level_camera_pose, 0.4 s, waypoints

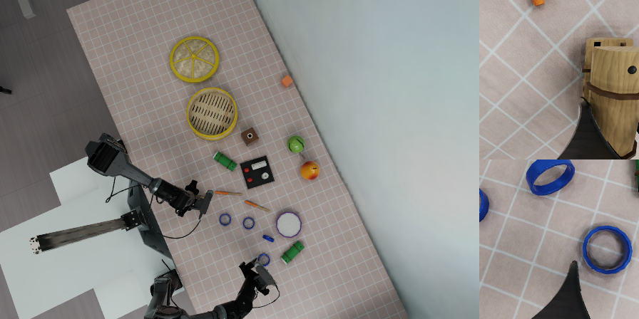R 81 1148 -290, 35 86 37, 67 5 -74, 59. L -195 1140 -19, 0 100 0, -37 0 -93, 37. Camera 1199, 0 99 12, 100 0 0
R520787177535586537567505426059 L451785245500600500463500407037

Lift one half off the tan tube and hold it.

R520787177535586537567505426058 L452782245500600499463500407031
